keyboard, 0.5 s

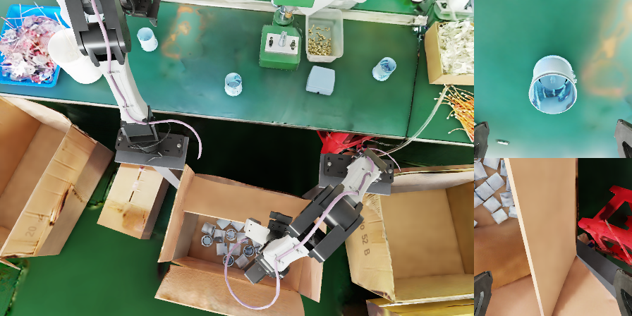R 122 1092 44, 9 91 41, 26 -42 87, 90. L -293 868 647, 0 100 -2, 99 0 -12, 90. Camera 1702, 0 97 25, 100 0 0

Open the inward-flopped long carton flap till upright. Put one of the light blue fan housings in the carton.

R> a1 f9 s1 q1 l1
